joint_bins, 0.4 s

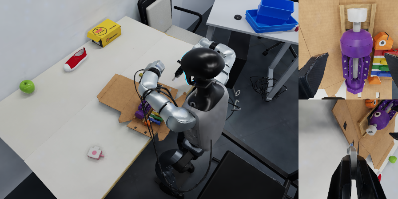R joints -28 -84 20 16 -39 -75 7, 234 -204 99, 22 67 -71, 23 67 71, 6. L joints -110 13 -85 24 -56 83 -38, 279 -15 85, 1 4 -100, -98 -19 -2, 79. Camera -145 516 958, 37 -46 -81, -78 -63 0

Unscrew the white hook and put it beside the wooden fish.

128 128 128 128 128 128 128 0 138 162 174 90 94 129 210 242
